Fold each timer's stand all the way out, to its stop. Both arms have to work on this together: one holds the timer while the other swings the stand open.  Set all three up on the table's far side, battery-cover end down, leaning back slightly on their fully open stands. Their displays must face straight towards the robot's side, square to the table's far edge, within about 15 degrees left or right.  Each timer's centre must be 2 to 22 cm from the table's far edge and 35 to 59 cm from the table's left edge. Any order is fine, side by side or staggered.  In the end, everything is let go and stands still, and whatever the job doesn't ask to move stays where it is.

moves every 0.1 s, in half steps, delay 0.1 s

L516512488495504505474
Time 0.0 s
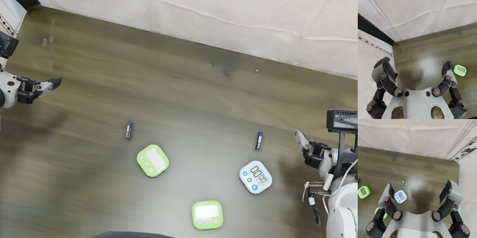C574 R573713305504558581600501494121e565706181 L429703337537557573588503453120e407700218

L532526479488508511474
L559542462482514518483
L574550453478518521500
L590556443476520524500e481492514
L593560441475520526500e478490523
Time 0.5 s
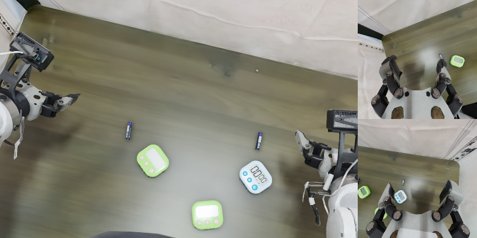C574 R573713305504558581600501494121e565706181 L441713329534572561583507445095e407700219

L598562435475522526500
L599560437475522524500
L599562437473522524500e505494558
L599562439473522524500e450456609
L590566441471526529500
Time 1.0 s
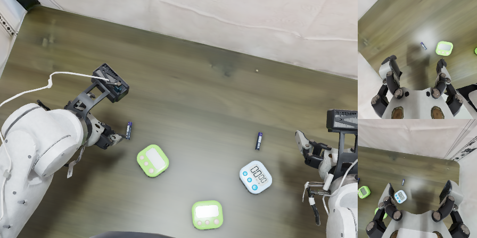C574 R573713305504558581600501494121e565706181 L465729313525590536571508430095e406698230

L578570446471528535500
L565562459483518526500e518442619
L549552473497508515500e531478559
L534546478
L525538484
